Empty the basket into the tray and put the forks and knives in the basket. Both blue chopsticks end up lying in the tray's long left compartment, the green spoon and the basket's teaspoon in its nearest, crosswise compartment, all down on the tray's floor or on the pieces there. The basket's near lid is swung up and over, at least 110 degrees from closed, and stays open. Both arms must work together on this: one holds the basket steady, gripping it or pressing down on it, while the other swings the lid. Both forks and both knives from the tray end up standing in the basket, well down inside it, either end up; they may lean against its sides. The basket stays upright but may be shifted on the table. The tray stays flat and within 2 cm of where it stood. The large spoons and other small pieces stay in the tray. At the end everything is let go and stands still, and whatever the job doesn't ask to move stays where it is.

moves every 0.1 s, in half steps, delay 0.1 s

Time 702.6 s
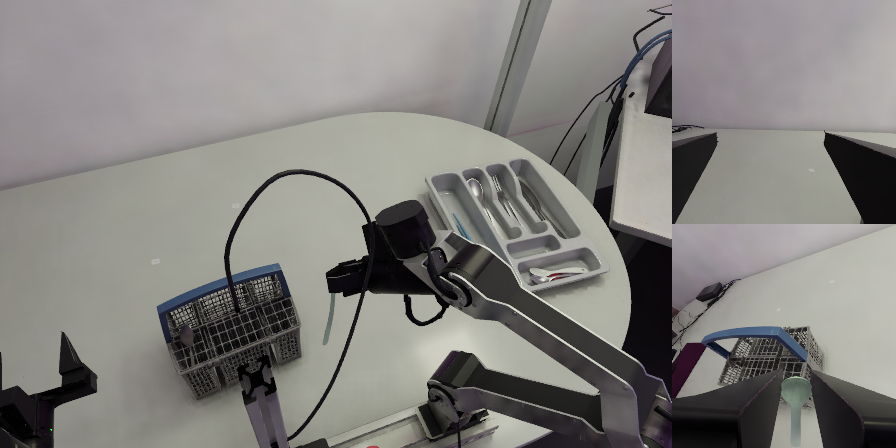C548 R497654366435564541575545549023 L385656333465499594594498535089

R570514535482526496490
R570516535481526493490
R570516535479528492490
R570518535481528495490
R569518532481526495490
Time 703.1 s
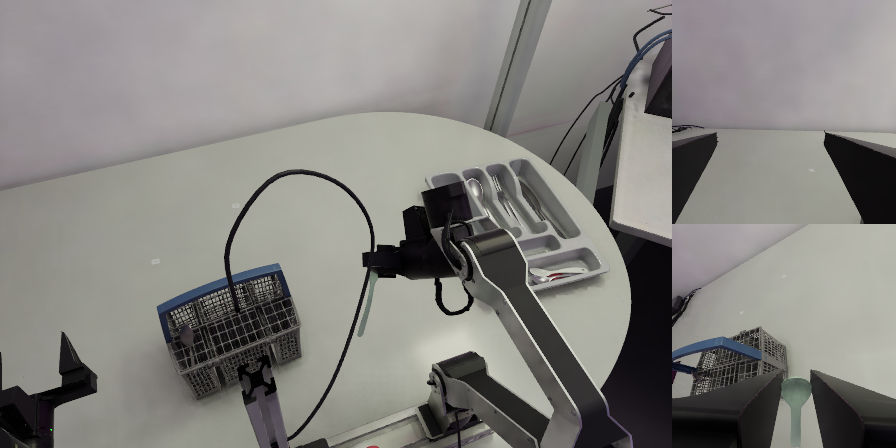C548 R512657373447573543585546527023 L385656333465499594594498535089

R572520531481528495490
R570518531480528497490
R570518531480526497490
R570518529480526497490
R570518529480526497490
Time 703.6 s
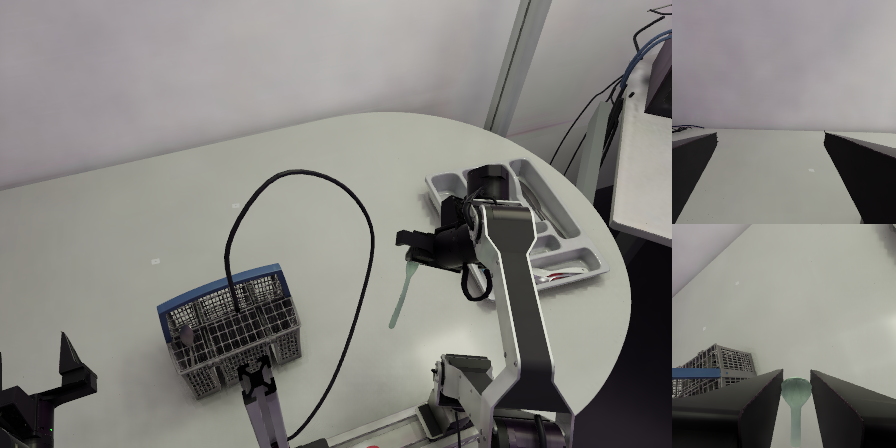C548 R531662380461583540590544498023 L385656333465499594594498535089

R571518527482524497490
R571518527482524497490
R574520526482526497490
R574520526482524497490
R574520524482524497490
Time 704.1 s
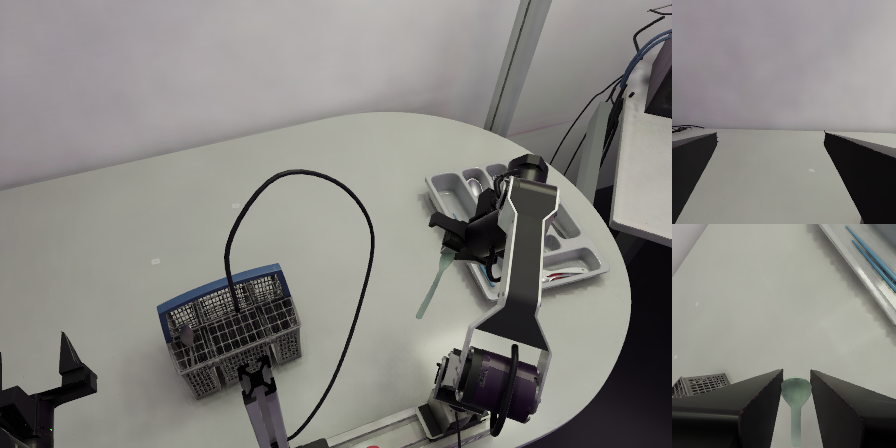C548 R548667386470589535588540474023 L385656333465499594594498535089

R573518523484522498490
R573518523483522500490
R574518524483522500490
R574518524484524498490
R574518524485524499490
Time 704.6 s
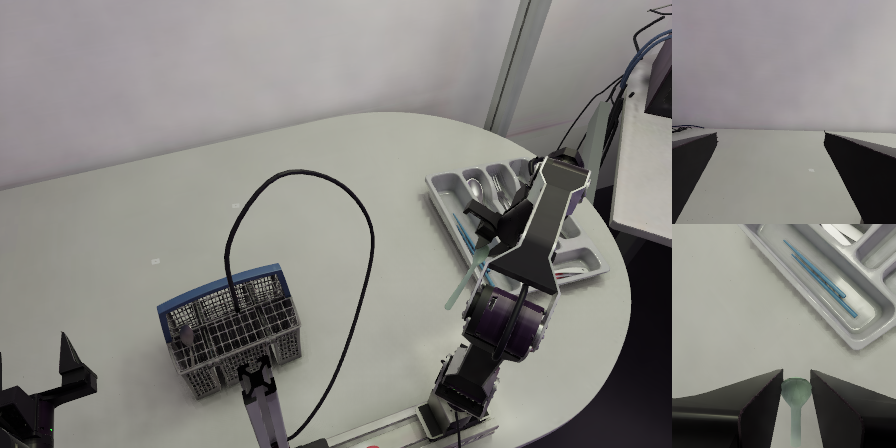C548 R564671390477593528582534455023 L385656333465499594594498535089

R573518523485522501490
R575520522485522501490
R575520522485522501490
R575520522485524501490
R575520522485524501490
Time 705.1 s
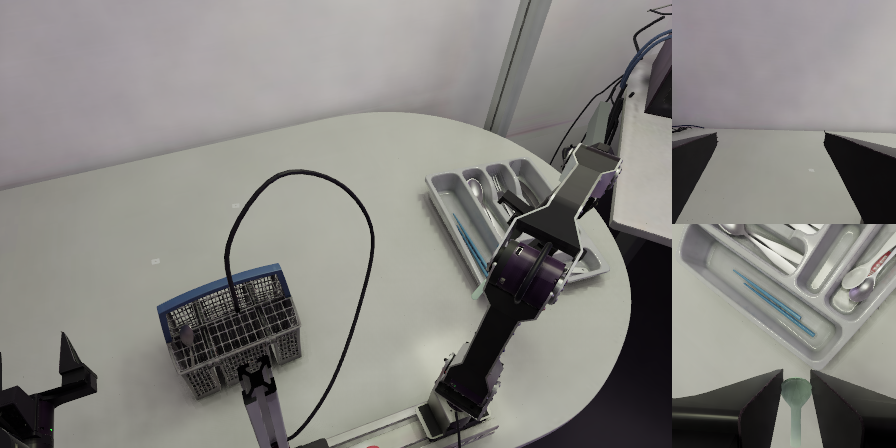C548 R583675396482597519571526434023 L385656333465499594594498535089

R575522522485522501490
R575522522487522501490
R575524522487522501490
R576524520487522501490
R573526521485522501490
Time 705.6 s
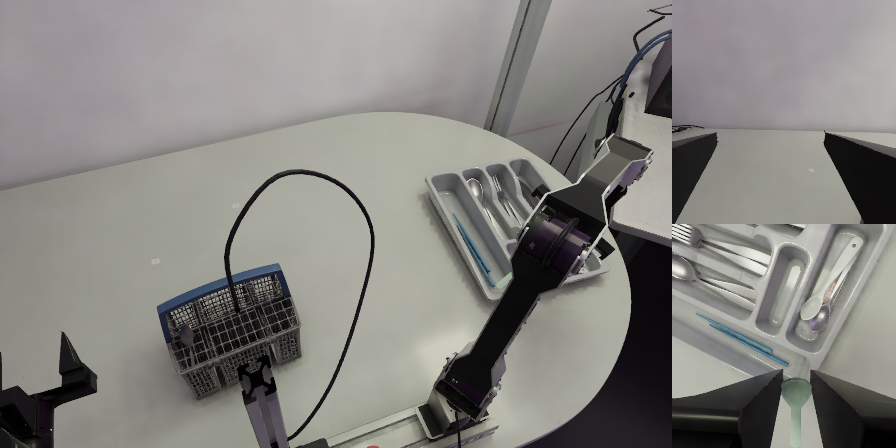C548 R600680400485598510557517420023 L385656333465499594594498535089

R573528521485524501490
R571534522487524501490
R571538521487524501490
R566546517483528500490
R562550517483528500490
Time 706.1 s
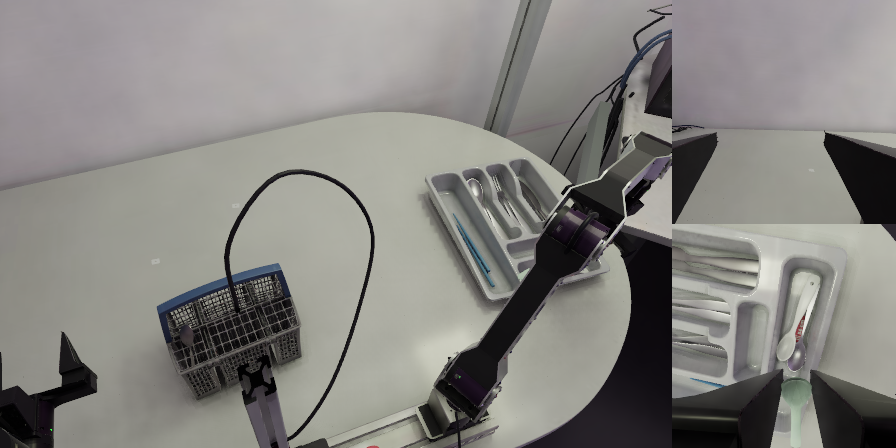C548 R615686404485599502540508409023 L385656333465499594594498535089

R538536512489516500490
R525538507494510500490
R518538504496510500490
R518540504496510500490
R514534503496506500490
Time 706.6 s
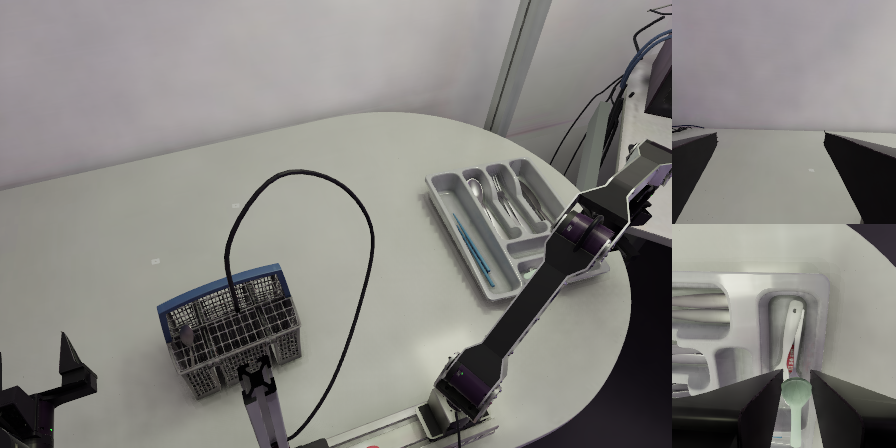C548 R622696406484599495527499404023 L385656333465499594594498535089

R512528502
R512522502
R512524502
R508522501
R506518500
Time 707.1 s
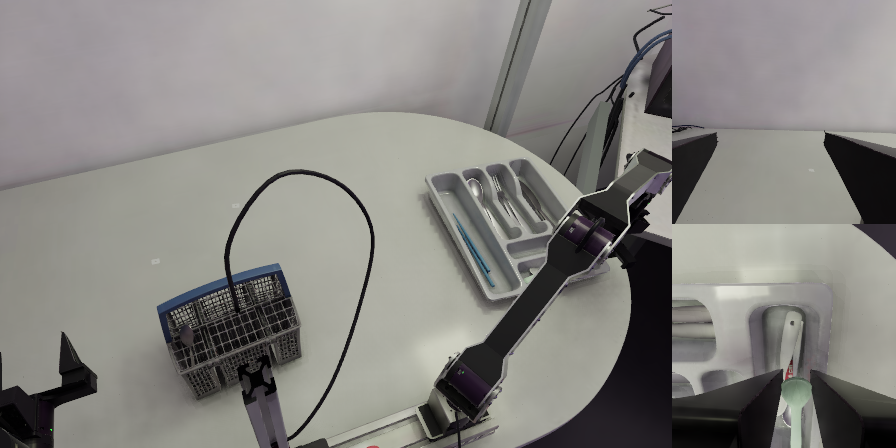C548 R624701407484599494526499403023 L385656333465499594594498535089

R506518500
R507520498
R505518498
R503512497500502500514
R503506499500502500510
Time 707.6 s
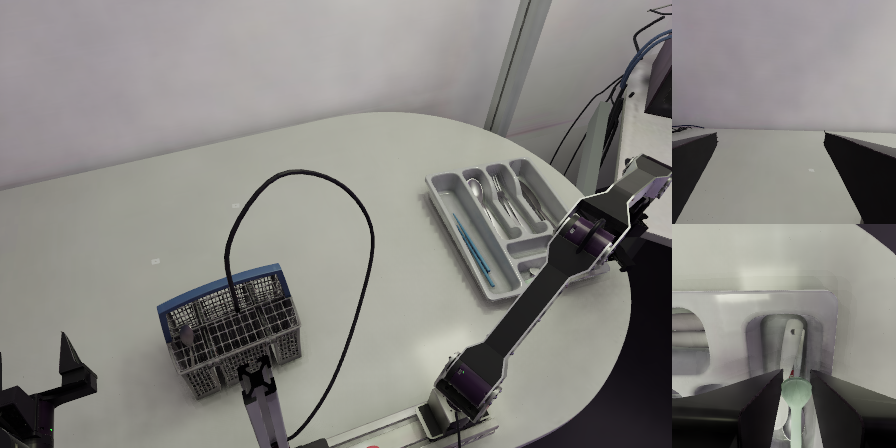C548 R625704407484599495525499403024 L385656333465499594594498535089

R503504499500500500508
hold
hold
hold
hold
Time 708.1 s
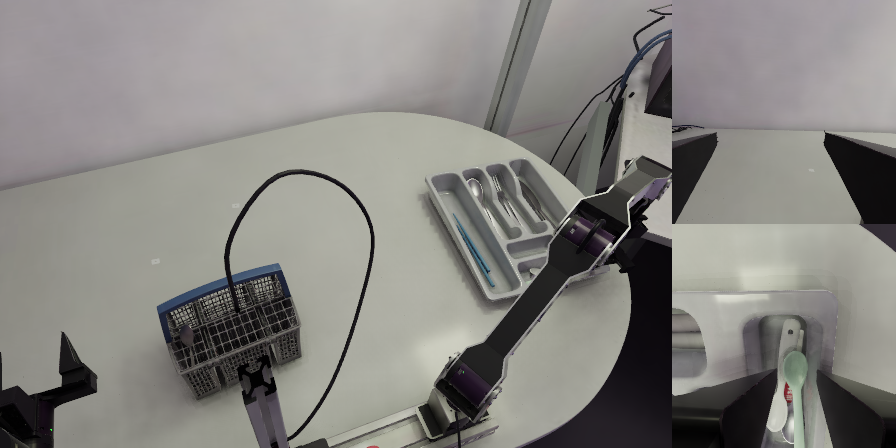C548 R625705407484599494525499403033 L385656333465499594594498535089

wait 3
R494472498
R487444495
R472422494506490500500
R464412493514480497500
R444432485515476499500
R430454482515476501500
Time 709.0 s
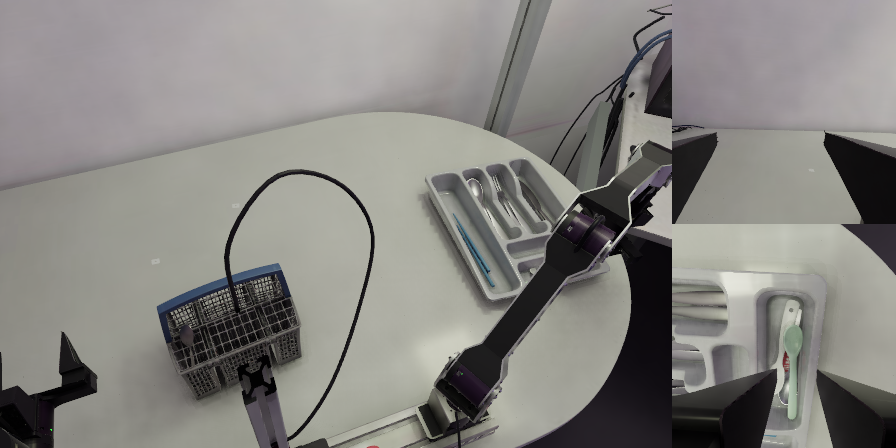C548 R619691404486599498535504406033 L385656333465499594594498535089

R423470477513476500500
R421476477510478502500
R419478476510478502500
R420482479513478500500
R419484478513480500500
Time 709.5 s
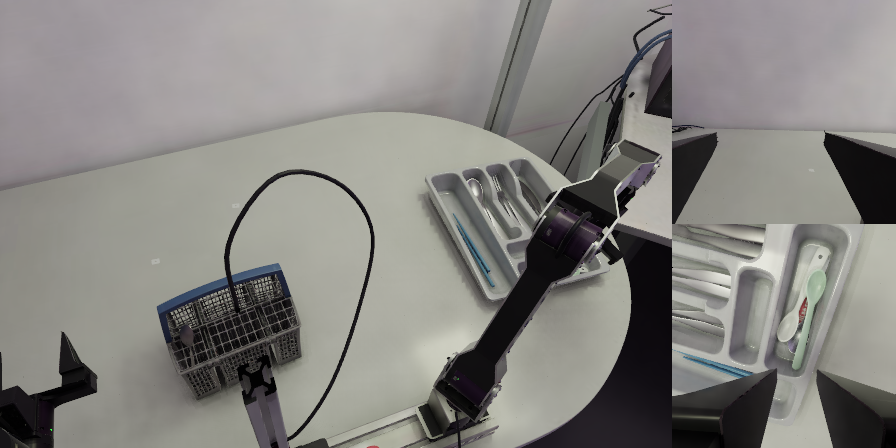C548 R602686400485599505552512415033 L385656333465499594594498535089

R419486478510480502500
R420486479510480502500
R420488479513480500500
R420488479513480500500
R419490478512480502500
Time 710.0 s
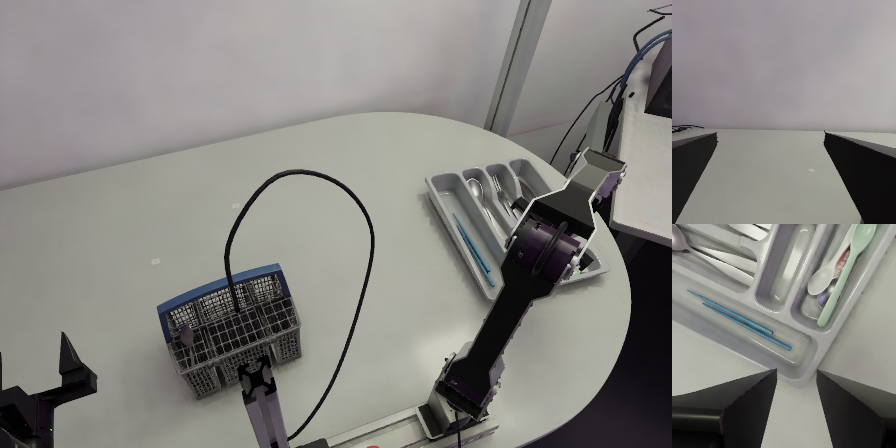C548 R584683395483598511564519426033 L385656333465499594594498535089

R420490480512480502500
R420490480515480501500
R422490481515480501500
R420490479515478501500
R420490479514478503500
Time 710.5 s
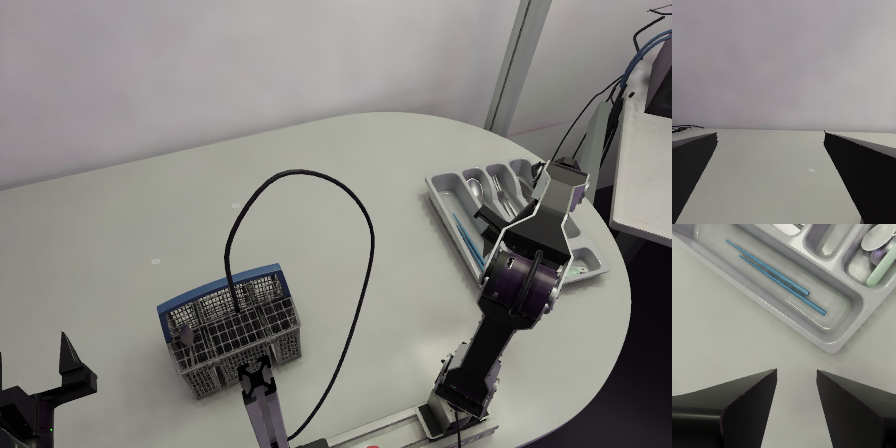C548 R566682391480596518575527440033 L385656333465499594594498535089

R420490480516478504500
R422490481516478502500
R422490479516478502500
R422490479516480504500
R422490479516480504500
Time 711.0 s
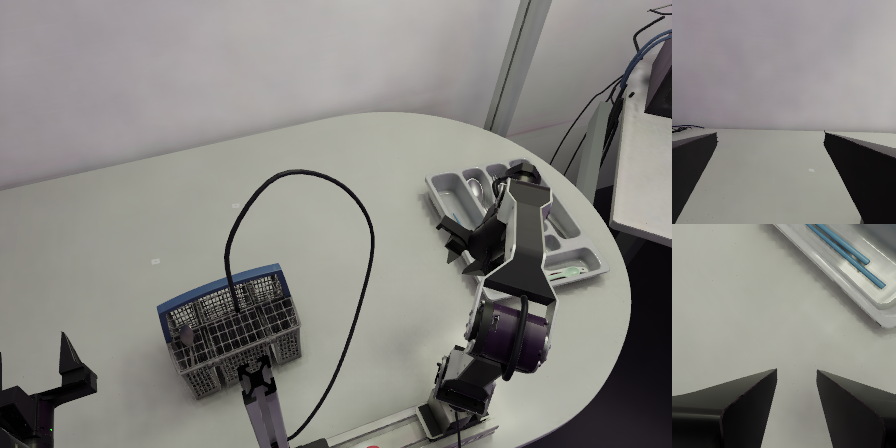C548 R548679387474593526583535457033 L385656333465499594594498535089

R421492477518478504500
R421490477518478504500
R424490475518478504500
R424490475519476505500
R424490474519476507500
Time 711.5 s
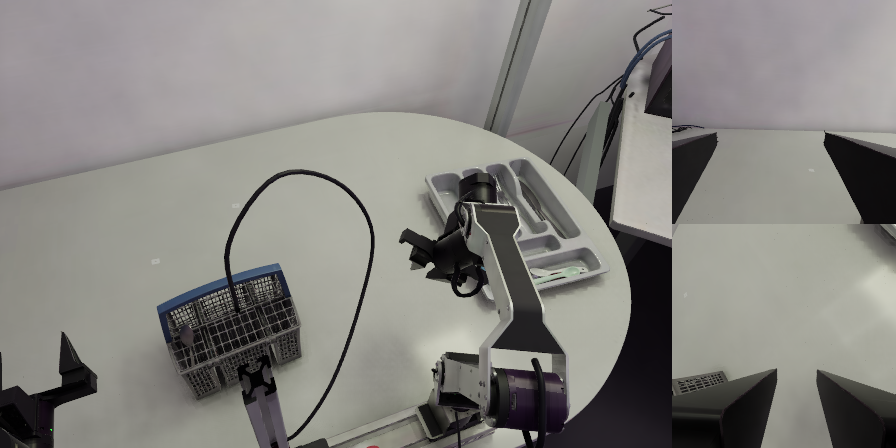C548 R530677383466588533588543477033 L385656333465499594594498535089

R423490473519476507500
R425490472519478505500
R426490470519476505500
R427492468519476505500
R427492468519478507500
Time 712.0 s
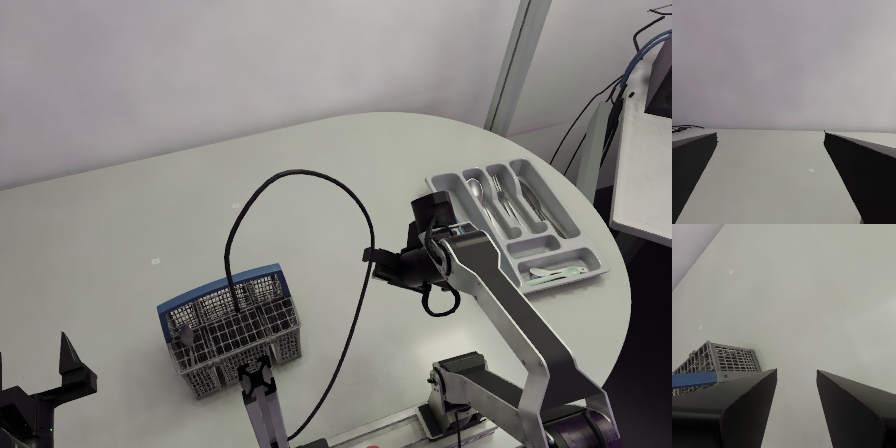C548 R512675377455580539587549500033 L385656333465499594594498535089

R426492464519476507500
R428492464519476507500
R429494462519478507500
R429496462517478506500
R428496458517478506500
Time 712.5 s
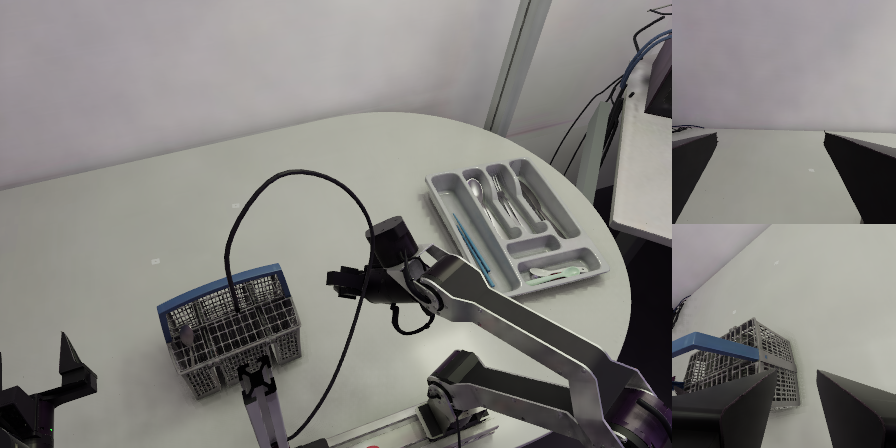C548 R495672370444571543583552522033 L385656333465499594594498535089

R429498460517478506500
R428502458515478506500
R430504459516480504500
R431504457516480504500
R433506457516480504500
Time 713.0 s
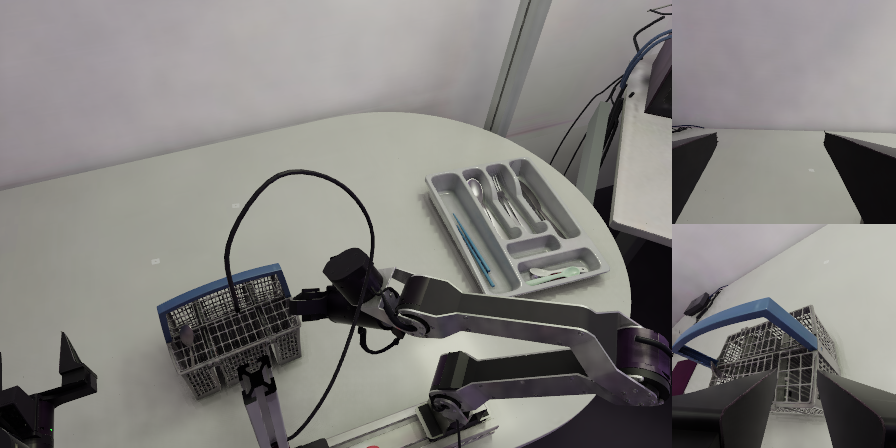C548 R479670362434561544575552541033 L385656333465499594594498535089

R432508459516482504500
R431510461516482504500
R431512461516482502500
R432512464516482502500
R430512465518482503500
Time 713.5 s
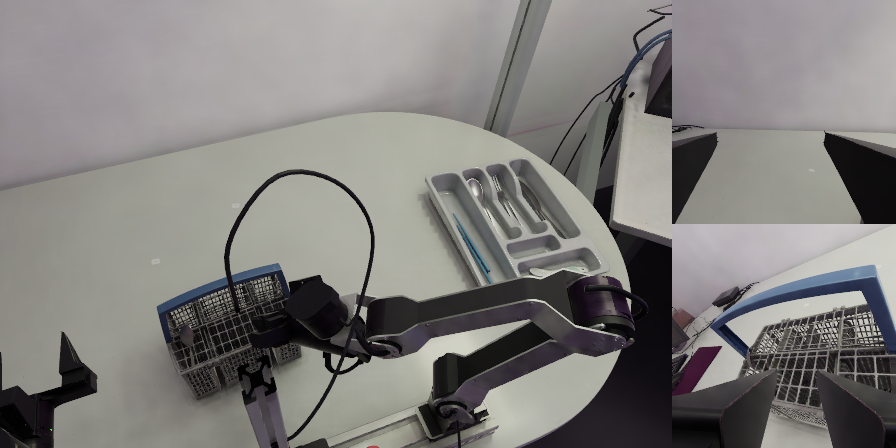C548 R461671353425551542565547559033 L385656333465499594594498535089

R428510469519484505500
R455510479510490502500
R461512485511492500500
R457508488514490503500
R456508487512490502500
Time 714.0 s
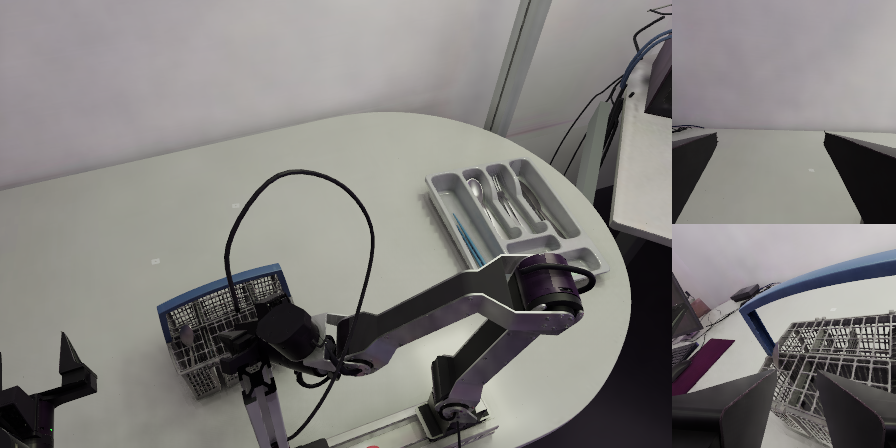C548 R450672349420543541558542570033 L385656333465499594594498535089

R471510491506492500500
R474506495507494503500
R475504497507494503500
R477508498506494500500
R479504499506494500500
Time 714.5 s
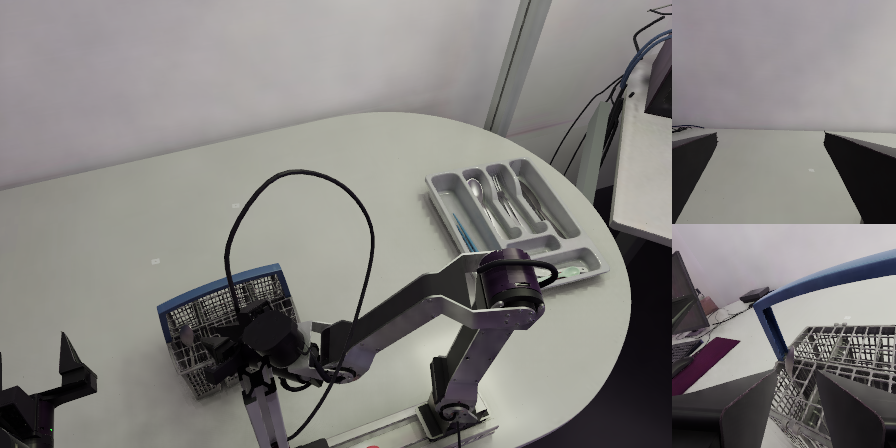C548 R443674348417539540554537576033 L385656333465499594594498535089

R481504499506496502500
R483502500506496502500
R483504500506496502500
R485502499
R492502499
